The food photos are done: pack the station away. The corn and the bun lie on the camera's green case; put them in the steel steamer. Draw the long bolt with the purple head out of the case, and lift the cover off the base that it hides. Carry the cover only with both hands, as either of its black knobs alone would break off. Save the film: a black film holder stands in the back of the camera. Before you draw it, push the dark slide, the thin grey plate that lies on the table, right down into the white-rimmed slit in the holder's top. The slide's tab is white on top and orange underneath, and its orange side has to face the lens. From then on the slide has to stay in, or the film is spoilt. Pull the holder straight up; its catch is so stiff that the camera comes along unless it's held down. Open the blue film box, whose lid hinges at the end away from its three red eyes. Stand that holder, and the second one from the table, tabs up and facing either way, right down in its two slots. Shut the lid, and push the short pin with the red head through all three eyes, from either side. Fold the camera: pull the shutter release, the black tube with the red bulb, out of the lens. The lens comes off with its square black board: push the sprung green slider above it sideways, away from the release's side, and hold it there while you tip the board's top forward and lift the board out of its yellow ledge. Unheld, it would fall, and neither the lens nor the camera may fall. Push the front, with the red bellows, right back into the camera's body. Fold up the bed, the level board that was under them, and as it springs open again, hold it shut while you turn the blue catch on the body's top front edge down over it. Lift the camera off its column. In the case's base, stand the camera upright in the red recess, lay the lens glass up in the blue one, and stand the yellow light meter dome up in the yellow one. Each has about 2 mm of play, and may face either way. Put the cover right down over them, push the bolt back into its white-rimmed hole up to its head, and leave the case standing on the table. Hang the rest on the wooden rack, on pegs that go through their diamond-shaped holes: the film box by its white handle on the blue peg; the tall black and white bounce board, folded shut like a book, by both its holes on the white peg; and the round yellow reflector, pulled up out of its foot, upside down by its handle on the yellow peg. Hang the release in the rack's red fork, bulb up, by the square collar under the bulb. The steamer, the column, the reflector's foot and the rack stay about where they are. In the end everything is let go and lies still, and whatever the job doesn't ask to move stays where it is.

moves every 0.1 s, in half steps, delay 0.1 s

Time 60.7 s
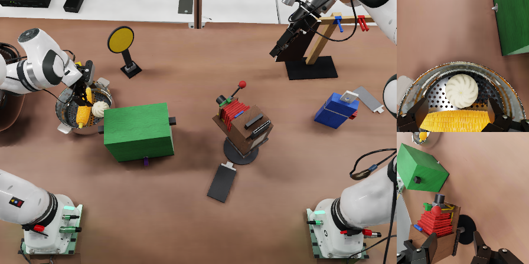C565 R568694411446576464548563561056e623614321 L393744400521598500498501400084e369604309

R465512451486526510500
R463518449488524510500
R459518451488524510500
R457520453490522508500
R467516461492518506500
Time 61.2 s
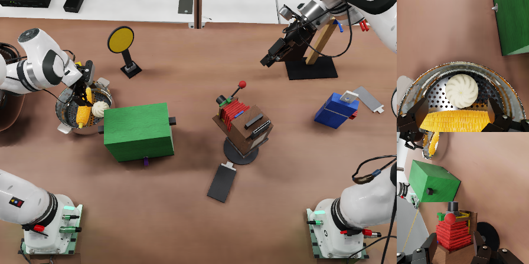C565 R559697403434567465550573546056e624611316 L393744400521598500498501400084e369604309

R471516469496514502500
R475514477500510502500
R478514483502508500500
R480512485
R482510487502504500500
